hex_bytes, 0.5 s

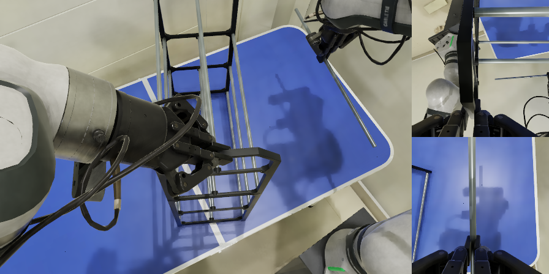R 281 642 510, -2 100 0, 95 2 31, 8. L 21 424 169, 75 66 6, -8 0 100, 12. Camera 918, 0 91 42, 100 0 0

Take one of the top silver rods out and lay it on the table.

9BDABED6A7F680C731FF8800800800800800800FFD
